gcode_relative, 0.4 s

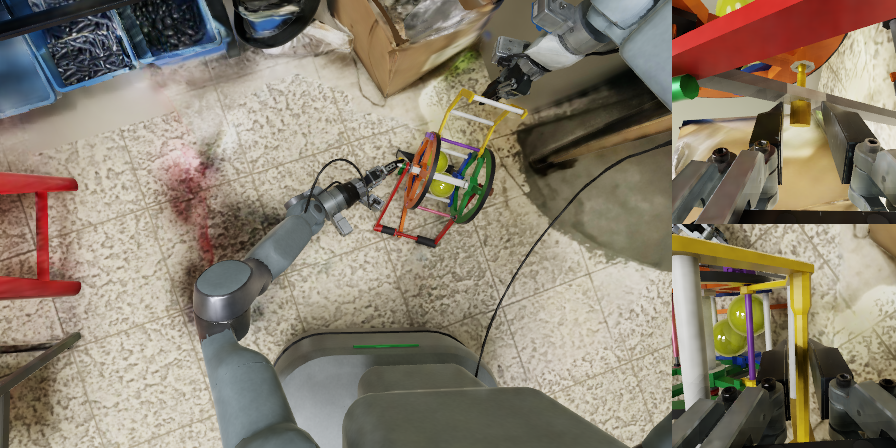R 595 -187 347, -15 27 -95, 95 -24 -21, 14. L 498 -56 139, 51 -85 -10, -13 4 -99, 25. Camera 293 200 1105, 5 -9 -100, -1 -100 9

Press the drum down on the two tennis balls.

T1 G91 G1 X1.0 Y-3.1 Z14.6 A0.1 B-0.1 C0.0 S13.0
T2 G91 G1 X4.2 Y17.6 Z-0.6 A-0.1 B0.0 C-0.1 S25.2
